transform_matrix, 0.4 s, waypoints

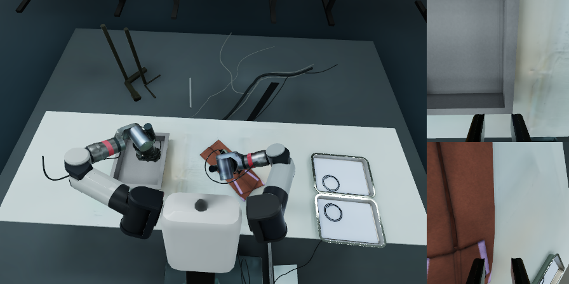R 369 -169 109, 44 -39 -81, 60 -54 59, 25. L 319 310 205, 0 0 -100, 0 -100 0, 25. Camera -166 -33 1343, 47 2 -88, 5 -100 1
right matrix: 0.669 0.601 0.437 0.369 0.743 -0.542 -0.392 -0.169 0.001 0.587 -0.809 0.109; gripper: 0.025
left matrix: 1.000 -0.001 -0.002 0.319 -0.001 -1.000 0.001 0.310 -0.002 -0.001 -1.000 0.205; gripper: 0.025

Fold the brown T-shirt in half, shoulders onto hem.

right matrix: 0.731 0.571 0.373 0.354 0.682 -0.627 -0.377 -0.177 0.019 0.530 -0.848 0.097
left matrix: 1.000 -0.001 -0.002 0.319 -0.001 -1.000 0.002 0.310 -0.002 -0.002 -1.000 0.205
